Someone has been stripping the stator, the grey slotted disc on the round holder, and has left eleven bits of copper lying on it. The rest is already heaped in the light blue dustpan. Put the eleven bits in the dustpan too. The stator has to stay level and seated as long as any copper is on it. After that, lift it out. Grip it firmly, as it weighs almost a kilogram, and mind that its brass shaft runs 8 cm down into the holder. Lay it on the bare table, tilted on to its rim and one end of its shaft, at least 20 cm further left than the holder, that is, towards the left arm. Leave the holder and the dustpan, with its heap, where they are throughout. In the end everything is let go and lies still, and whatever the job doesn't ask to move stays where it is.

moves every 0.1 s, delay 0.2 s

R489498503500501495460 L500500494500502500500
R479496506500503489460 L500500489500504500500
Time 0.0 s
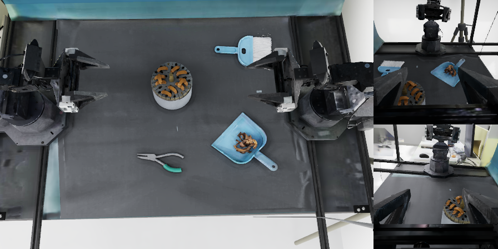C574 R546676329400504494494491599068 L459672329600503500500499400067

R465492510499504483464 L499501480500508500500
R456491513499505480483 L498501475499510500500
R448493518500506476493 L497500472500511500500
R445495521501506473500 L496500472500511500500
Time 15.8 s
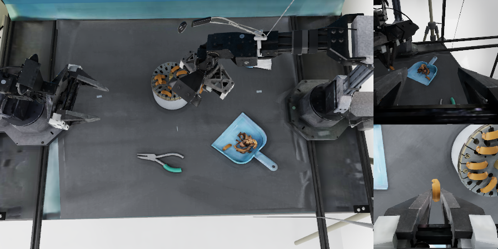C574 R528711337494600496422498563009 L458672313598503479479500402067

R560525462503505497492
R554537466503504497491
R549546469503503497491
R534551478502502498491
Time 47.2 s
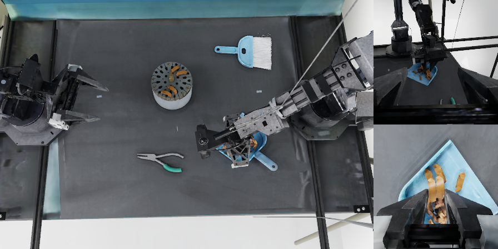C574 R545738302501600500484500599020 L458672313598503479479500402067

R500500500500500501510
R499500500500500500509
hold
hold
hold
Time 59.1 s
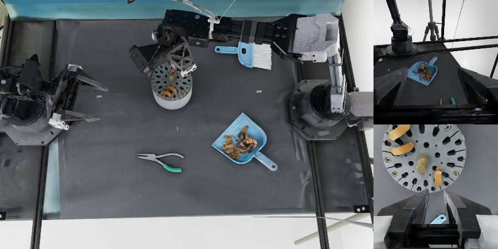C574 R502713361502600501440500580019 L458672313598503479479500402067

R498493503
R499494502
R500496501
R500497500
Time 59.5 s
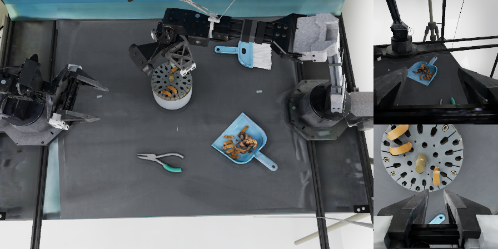C574 R501712361501600501440500580019 L458672313598503479479500402067

R500497499
R500497500
R500497500
R500497500
R500497500
R500497500
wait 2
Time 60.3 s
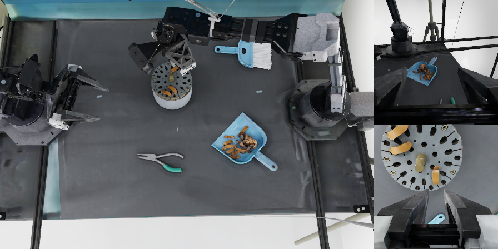C574 R501711361501600501440499580019 L458672313598503479479500402067

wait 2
R500509499
R500519499499501500500
R501527499
R502531499
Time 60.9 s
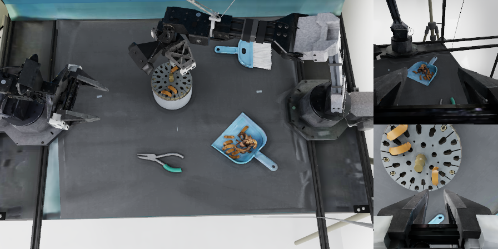C574 R500712361499600501440498580019 L458672313598503479479500402067

R503529499
R503527500
R503522500
R504519500499501497500
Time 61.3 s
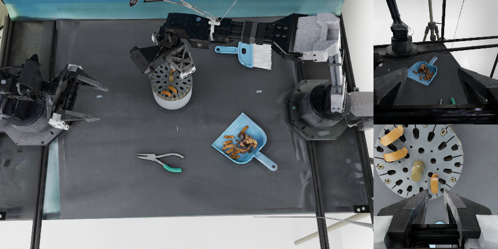C574 R500718361497600501440497580019 L458672313598503479479500402067

R503515499499500497500
R503515499499500497500
R504514500499501497500
R504514500499501497500
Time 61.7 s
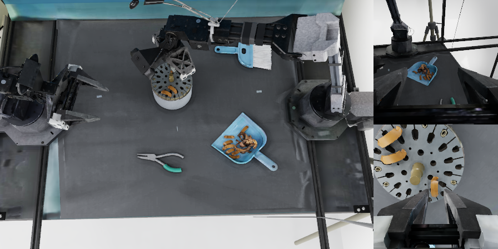C574 R500719361497600501440497580019 L458672313598503479479500402067

R503511500499501497500
R502506500
R501503499
hold
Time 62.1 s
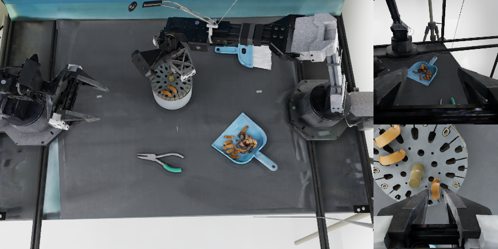C574 R501722361500600501440499580019 L458672313598503479479500402067

hold
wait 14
R500499500500499500481
R499499500500500500481
R499499500500500500491
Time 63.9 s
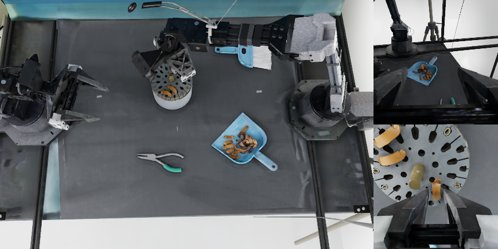C574 R501722361500600500441500580010 L458672313598503479479500402067

R499499501500500500492
R499500501500500500492
R499488501
R499474501
R513463488501497501492
R526456475501494502492
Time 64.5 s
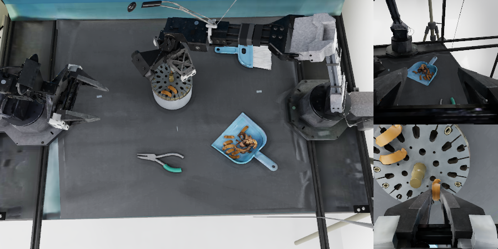C574 R501720361502600500441501580009 L458672313598503479479500402067

R543464458501488503492
R555480445501483502492
R560497440500479501492
R562507441500478501492
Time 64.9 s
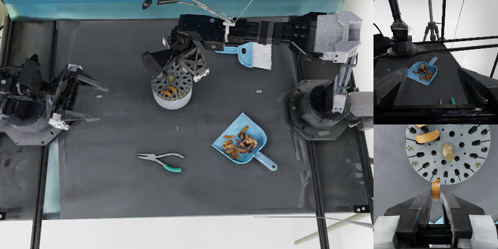C574 R512711354501600501435500576009 L458672313598503479479500402067

R562515444500478501492
R562521445501478501492
R559531446501479501492
R556539450500480500492
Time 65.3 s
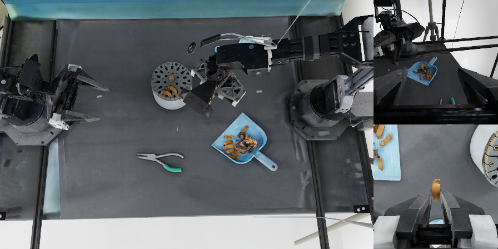C574 R534713335500600501418499558009 L458672313598503479479500402067

R542551464500484499492
R529558477500489499492
R515551489500494500492
R510543495501497498492
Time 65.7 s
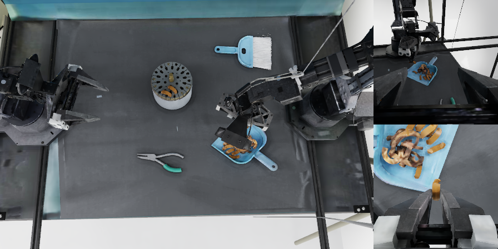C574 R551729320498600500408498538009 L458672313598503479479500402067

R507526498501498498492
R506514499
R505507499
R506506499
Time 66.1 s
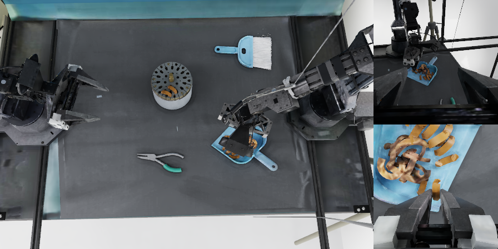C574 R552738319497600500407497537009 L458672313598503479479500402067

R506506499501498498492
R506506499
R504505499
R502502500
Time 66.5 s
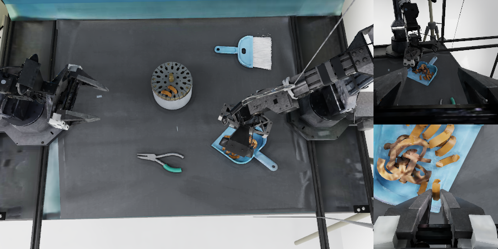C574 R553739319498600501407498536009 L458672313598503479479500402067

hold
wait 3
R500500500500500500514
R500500500500500500510
R500500500500500499508
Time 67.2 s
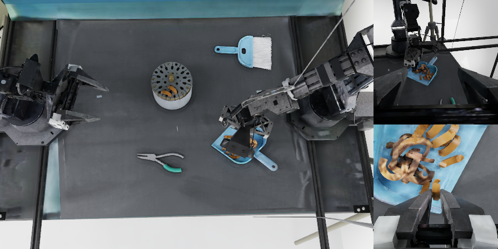C574 R554740319499600501407498536010 L458672313598503479479500402067

hold
hold
hold
R499489500
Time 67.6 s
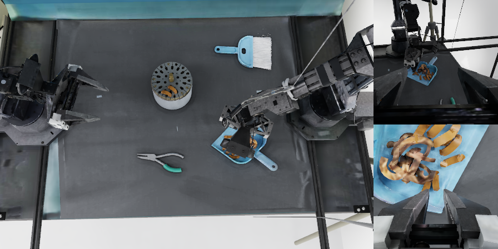C574 R554740319500600501407499536018 L458672313598503479479500402067

R499477500
R492456502500510502500
R483439504501521504500
R472439511501533505526
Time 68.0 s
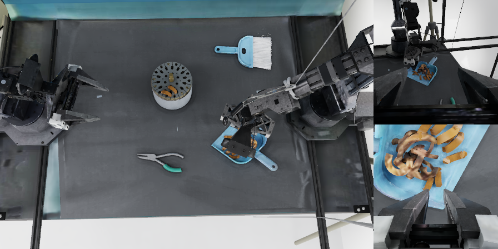C574 R555734319501600502408501538018 L458672313598503479479500402067

R463445518502539506526
R456458523502543506516
R454468523501544506500
R453477523501543506500
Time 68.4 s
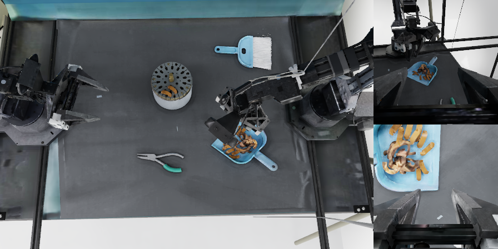C574 R546718321498600503429497570041 L458672313598503479479500402067

R452479523501543506500
R452484524500543506500
R451486525500544507500
R448490527500544508500
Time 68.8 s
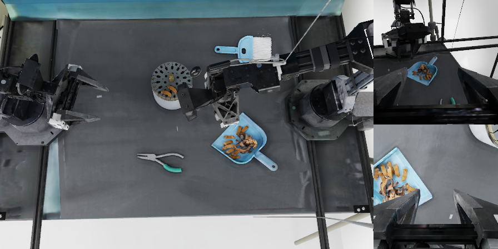C574 R528711327495600506483493598042 L458672313598503479479500402067

R445493528499543508500
R444495529499538508500
R444496530499534508500
R456498524500523506500
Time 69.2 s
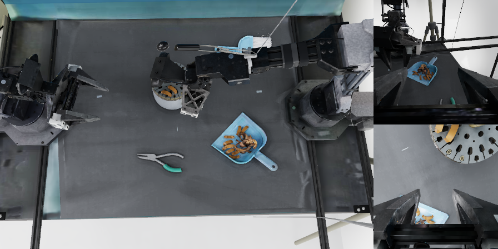C574 R509710334492599507535496594042 L458672313598503479479500402067

R466497519501513505500
R480495512501505504500
R489492508501503503500
R494490506501502503500
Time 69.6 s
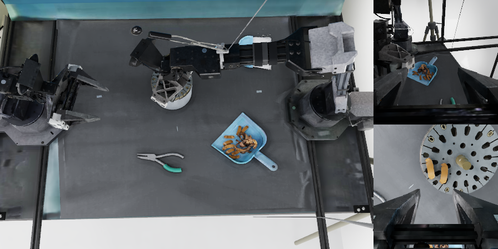C574 R496713339491599508553498585042 L458672313598503479479500402067

R496489506501502503500
R496489506501501503500
R497489506501502503500
R497491505501501503500
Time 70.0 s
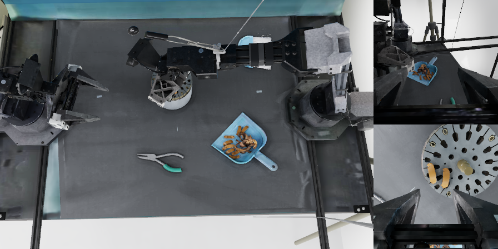C574 R496713339491599509553498585042 L458672313598503479479500402067

R498492502
R498493501
R499493500
R499494499
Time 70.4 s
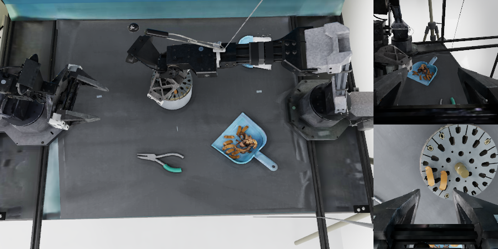C574 R495712341490599509554498584042 L458672313598503479479500402067

R499495500
hold
hold
hold
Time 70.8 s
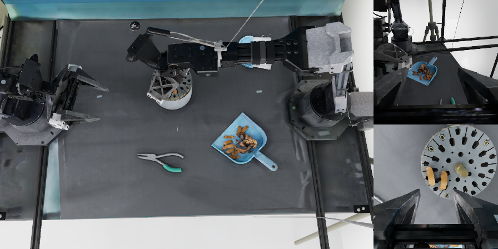C574 R495711341488599509554498584042 L458672313598503479479500402067

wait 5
R501510501
R501519501
R502528501
R503532501
R503530501
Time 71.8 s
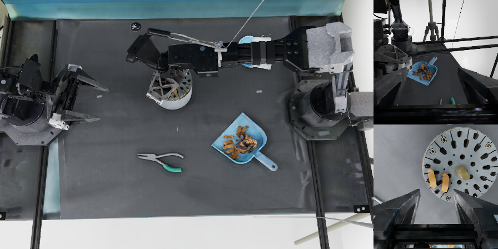C574 R494713341486599509554500584042 L458672313598503479479500402067

R504529501499501497500
R505524501499501497500
R505520502499501496500
R505517501499501496500
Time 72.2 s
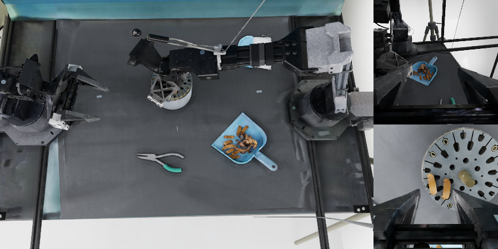C574 R494717341484598509553500585042 L458672313598503479479500402067

R504515500500501496500
R505515500500501496500
R504515500500501496500
R504511499
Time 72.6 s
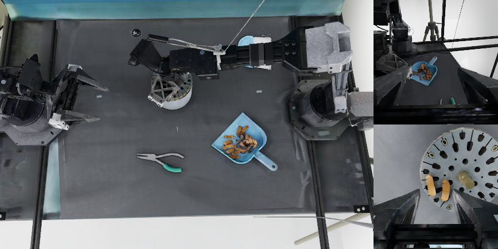C574 R494719342485598509554500584042 L458672313598503479479500402067

R503507499
R502504500
R501502500
hold
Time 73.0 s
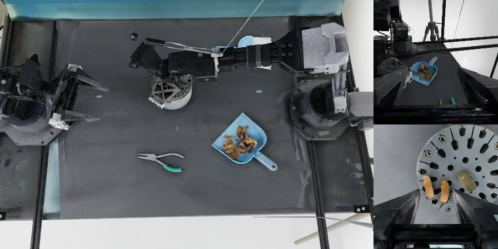C574 R495722342488599509554499584042 L458672313598503479479500402067

hold
hold
R500500500500500500460
R500499500500500500460
R500500499499500500471
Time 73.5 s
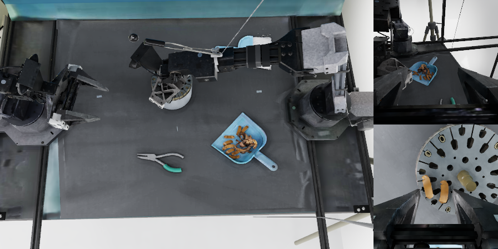C574 R495722342488599509554499584030 L458672313598503479479500402067

R500500500500500500480
R500500500500500500480
R500499500500500501480
R499487500
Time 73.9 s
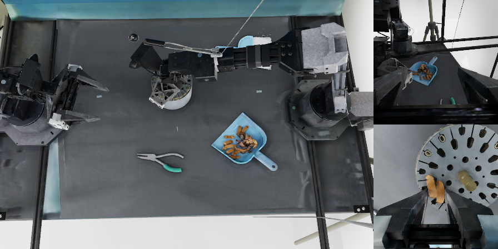C574 R495722342488599509554499584020 L458672313598503479479500402067

R500475500
R517462492499501500490
R532452484498502502490
R553463475498505501490
R567481467497507500490
R574498463496508498490
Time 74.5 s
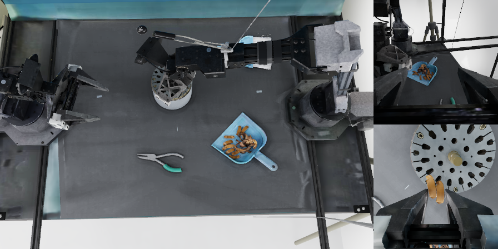C574 R506711339491599508558499581020 L458672313598503479479500402067

R574504463496510498490
R574511466496510498490
R574518466496510497490
R570528468496509497490
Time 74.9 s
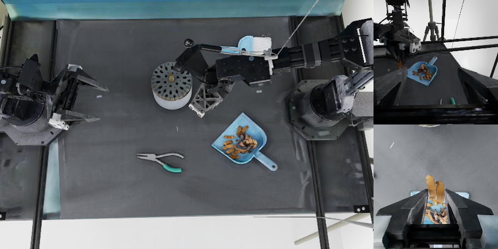C574 R532712328495600505568500573020 L458672313598503479479500402067

R567537469496508496490
R549548478497506497490
R533555485498504498490
R516549493
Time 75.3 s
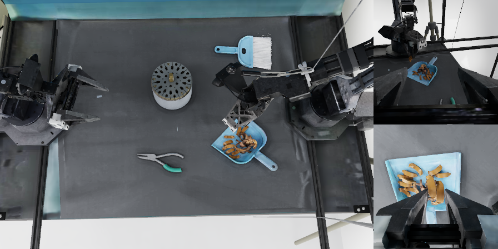C574 R554724318499600500576501565020 L458672313598503479479500402067

R508541497
R504524498
R504513499
R504506499
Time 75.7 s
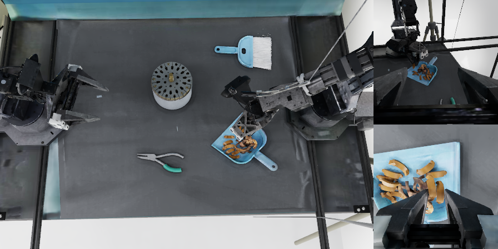C574 R557736317498600499577502563020 L458672313598503479479500402067

R504505499
R504505499
R504505499
R504504499
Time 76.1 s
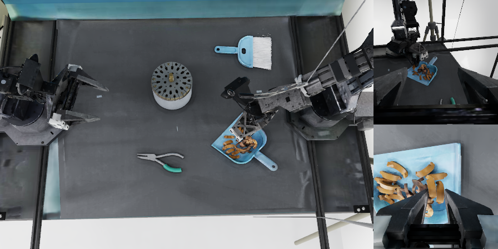C574 R557738317498600499577502563020 L458672313598503479479500402067

R502502499
hold
hold
hold
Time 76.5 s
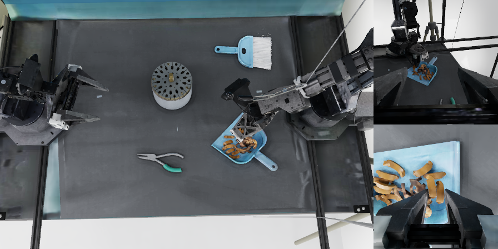C574 R558738317500600499577501564020 L458672313598503479479500402067

R500500500500500499514 L511502503501498506469
R500500500500500499510 L521505506502496511469
R500499500500500500508 L535510513503493519481
L543512519504491524500
L549518526504489529500
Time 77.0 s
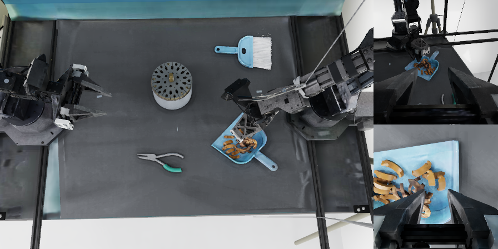C574 R558739317501600500577500564029 L464674315597516482482499402037

L550523531503488532500
R499489500 L549528537503488533500
R499479500 L546532541502488534500
R497463499 L539536544501489534500
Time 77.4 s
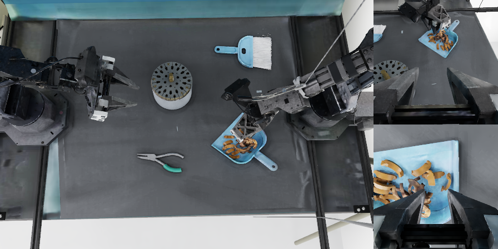C574 R559738317501600500577499564029 L482684325585553496496499400037

R497454499 L533536545500489534500
R497449500 L525534544499490531500
R498449500 L519532542498490528500
R497458501 L512526536498492522500
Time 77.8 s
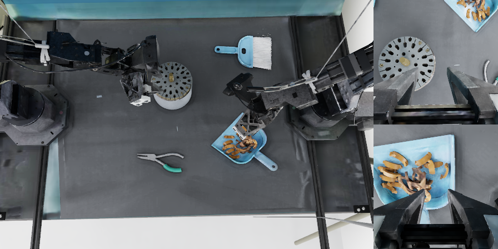C574 R559725317501600499577499564029 L495700340554584505510499401037

R497467501 L507519531498493518500
R498481502 L503507518499496510500
R497490501 L502495509499498502500
R497495502 L501490503
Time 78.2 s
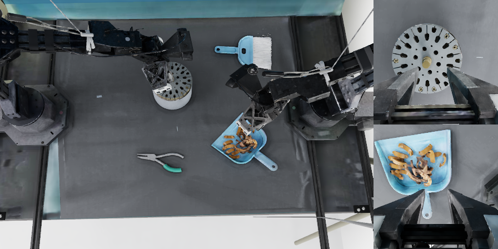C574 R559714316501600499577499564029 L498711351531595505519499402037

R496496502 L500490502
R497496502 L500490503
R496496501 L501489503
R497497501 L500490502
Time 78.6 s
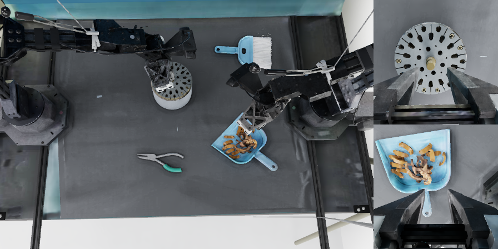C574 R559713316501600499577499564029 L499711351531595505519499402037

R498498501 L501490501
L500493500
L500496500
L500497501
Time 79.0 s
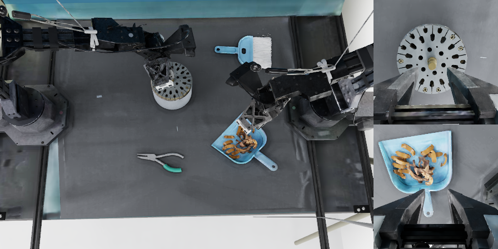C574 R558712317500600500577500564029 L499709352532595505519499402037

hold
hold
hold
hold
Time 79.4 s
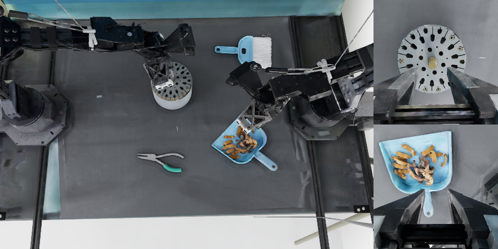C574 R558712317500600500577500564029 L499708352533594505519499402037

L502511501
L504520501
L503530501
L500539500
L498536500500500503500
L496531500500500503500
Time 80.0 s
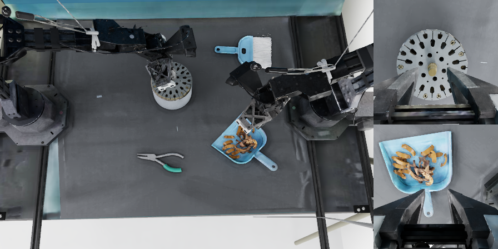C574 R558712317500600500577500564029 L501713352535594506519499402037

L496522499500500503500
L496516499500500503500
L495513499499499503500
L496512499
